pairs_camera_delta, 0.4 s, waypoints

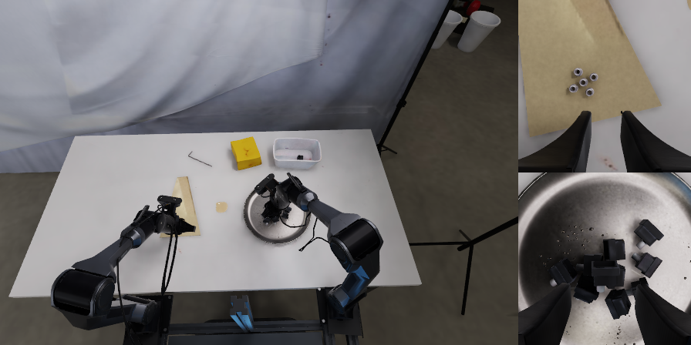R 63 120 1021, -11 33 94, 74 -61 30, 49. L -286 189 999, 7 25 97, 98 16 -11, 22. Camera 1026, 0 -53 -85

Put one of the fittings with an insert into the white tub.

R: position x=-3 y=-1 z=+17 rotation rx=-8.1 ry=+0.8 rz=-2.3 grip=-7 | L: position x=+31 y=-12 z=+2 rotation rx=+7.3 ry=+4.6 rz=+3.5 grip=-1
